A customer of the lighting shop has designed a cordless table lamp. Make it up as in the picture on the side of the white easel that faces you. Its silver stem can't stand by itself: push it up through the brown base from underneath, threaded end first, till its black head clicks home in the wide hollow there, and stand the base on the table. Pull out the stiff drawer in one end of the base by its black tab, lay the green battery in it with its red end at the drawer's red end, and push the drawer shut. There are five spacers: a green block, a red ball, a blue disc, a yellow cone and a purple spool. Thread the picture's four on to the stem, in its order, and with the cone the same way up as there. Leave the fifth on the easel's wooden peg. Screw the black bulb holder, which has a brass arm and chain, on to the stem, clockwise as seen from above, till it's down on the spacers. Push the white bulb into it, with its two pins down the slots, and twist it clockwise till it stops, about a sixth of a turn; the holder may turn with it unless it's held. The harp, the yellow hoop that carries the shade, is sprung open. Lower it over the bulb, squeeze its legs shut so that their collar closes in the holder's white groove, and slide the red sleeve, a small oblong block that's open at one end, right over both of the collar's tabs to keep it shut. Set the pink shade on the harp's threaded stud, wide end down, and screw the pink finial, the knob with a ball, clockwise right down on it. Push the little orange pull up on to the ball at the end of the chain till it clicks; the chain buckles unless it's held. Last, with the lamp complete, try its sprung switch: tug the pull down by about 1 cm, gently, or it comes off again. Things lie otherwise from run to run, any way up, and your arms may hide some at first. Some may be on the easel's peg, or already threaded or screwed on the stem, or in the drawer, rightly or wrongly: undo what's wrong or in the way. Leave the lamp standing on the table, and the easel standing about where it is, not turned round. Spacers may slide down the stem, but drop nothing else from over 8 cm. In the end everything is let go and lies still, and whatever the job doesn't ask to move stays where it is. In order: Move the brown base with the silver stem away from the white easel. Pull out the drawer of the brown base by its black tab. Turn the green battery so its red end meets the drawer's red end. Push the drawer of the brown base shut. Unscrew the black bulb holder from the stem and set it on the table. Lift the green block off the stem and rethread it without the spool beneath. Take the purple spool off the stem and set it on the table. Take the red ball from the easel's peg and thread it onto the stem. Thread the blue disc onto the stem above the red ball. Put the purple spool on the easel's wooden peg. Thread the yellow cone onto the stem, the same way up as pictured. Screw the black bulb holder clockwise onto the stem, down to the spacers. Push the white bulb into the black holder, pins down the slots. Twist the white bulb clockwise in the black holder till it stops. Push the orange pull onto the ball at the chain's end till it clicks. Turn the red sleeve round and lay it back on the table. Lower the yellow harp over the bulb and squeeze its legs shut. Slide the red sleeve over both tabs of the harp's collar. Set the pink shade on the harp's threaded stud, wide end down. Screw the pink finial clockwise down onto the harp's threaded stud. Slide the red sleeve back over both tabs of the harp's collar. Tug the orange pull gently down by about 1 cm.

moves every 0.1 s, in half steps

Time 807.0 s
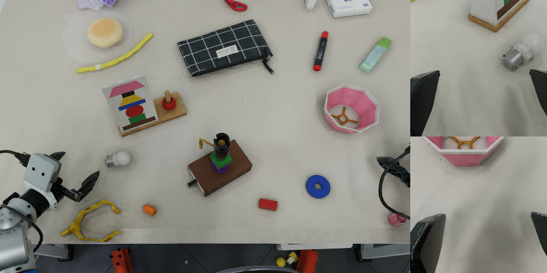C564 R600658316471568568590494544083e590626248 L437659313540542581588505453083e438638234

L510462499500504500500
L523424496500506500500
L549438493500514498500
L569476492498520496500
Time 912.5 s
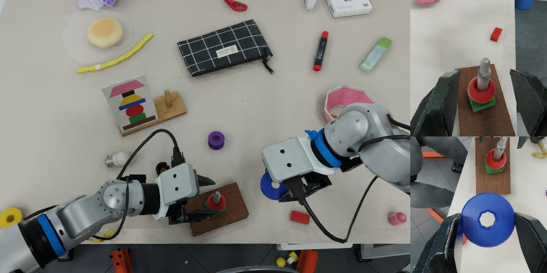C564 R530630289452586483467500594050e584597268 L507642289589544515517499401047e433608253

hold
R500500500500500500490
hold
R500500502500500500504
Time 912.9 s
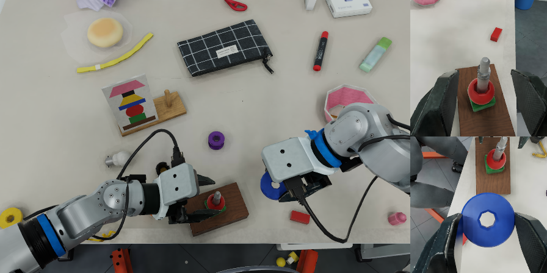C564 R530630289452586483467500594050e584597268 L507642289589544515517499401047e433608252

hold
R500500500500500500490
hold
R498500500500500500504
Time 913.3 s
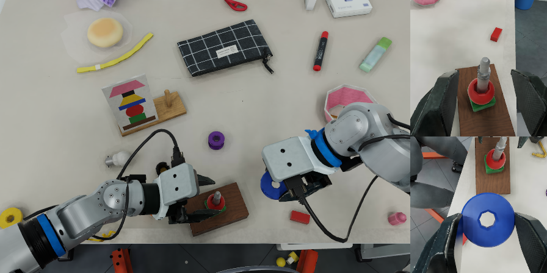C564 R530630290452586483467500594050e584597268 L507642289589544515517499401047e433608252

L478482496
R498500500500500500490 L454462493
L453454491
R498500500502500500504 L472474519500488496508
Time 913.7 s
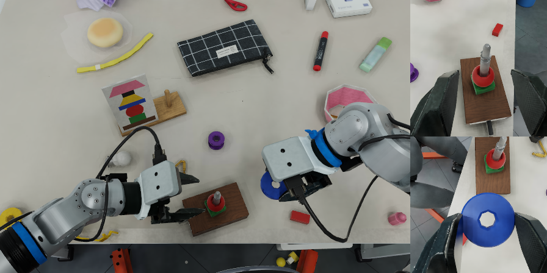C564 R530630290452586483467500594050e583597268 L500638288588545517519499402049e431604248

L487502547498474496508
R468500497500500500490 L495524568498462498505
R440500495 L498538572496458500500
R446500494500500500504 L499532548496470500500
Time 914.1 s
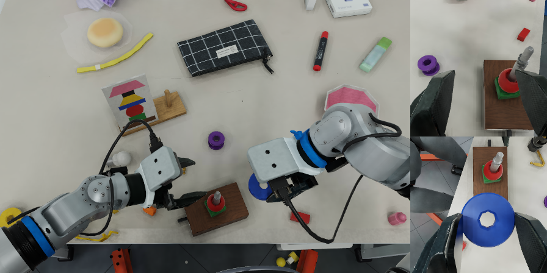C564 R524630289452586483466500594050e580597272 L500641298584544533537499407055e432607250

R446502494 L501532546496468500500
R436500495500502500490 L502534551498464502500
R442498494 L506528539496472502500
R444498498500502502504 L502530540498468502500
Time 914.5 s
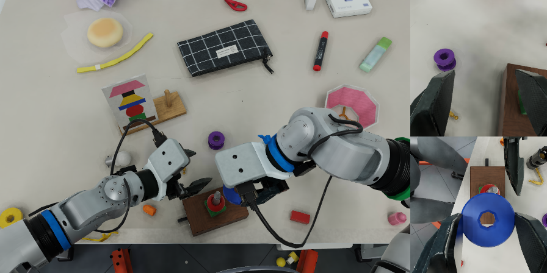C564 R514631288453586483466500594050e572597278 L500646306576545547553498415055e434611254

R436498501 L501532544498464502500
R444496498502500502490 L504526535498472500500
R475494503 L500528536498468502500
R495494506502504500504 L502532540500464502500
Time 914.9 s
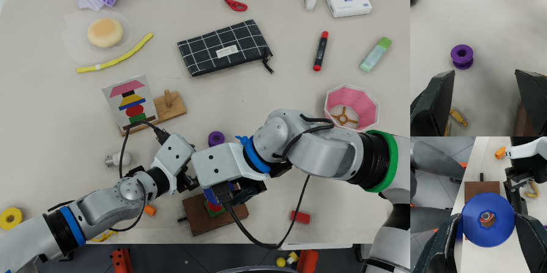C564 R507631288452586483466500594050e566598282 L501650312567545559566498425055e437615257

R496494502 L505524531500472502500
R496494500502500502490 L501524530500472504500
R498496500 L501524528500472504500
R498496500 L505524527500474502500
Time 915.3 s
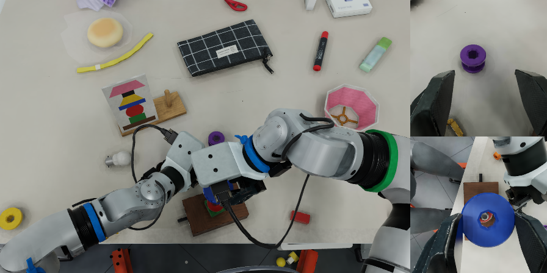C564 R507631288452586483467500594050e566598282 L503655318554546570580499439055e442620261

R498498498500498500504 L498516518500482502500
R498498498 L501514512500484502500
R498498500500500500490 L505514509500486502500
R496498500 L511514505500486500500
